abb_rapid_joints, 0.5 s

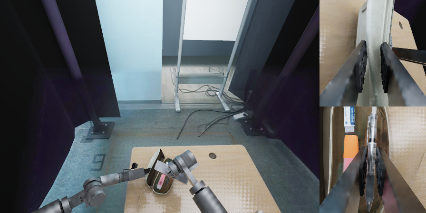R joints 123 -105 -118 -64 -10 81 56, 483 -65 58, 40 -3 -92, -38 -91 -14, 9. L joints -93 -78 144 -88 -24 21 -40, 493 56 83, 46 -75 -49, -26 -63 73, 13. Torso joints 215. Base. Camera 58 1 906, 77 -1 -63, -1 -100 0
T_ROB_R: MoveAbsJ [123.0,-104.9,-117.7,-64.2,-10.0,80.7,55.7], vmax, fine, tool0;
T_ROB_R: g_MoveTo 9.2;
T_ROB_L: MoveAbsJ [-93.5,-78.5,144.2,-88.3,-23.7,20.8,-40.5], vmax, fine, tool0;
T_ROB_L: g_MoveTo 13.1;
Set_torso [214.8];
Set_base [0.0,0.0,0.0];

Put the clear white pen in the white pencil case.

T_ROB_R: MoveAbsJ [124.0,-103.9,-122.2,-60.2,-7.5,77.1,60.5], vmax, fine, tool0;
T_ROB_R: g_MoveTo 4.8;
T_ROB_L: g_MoveTo 8.6;
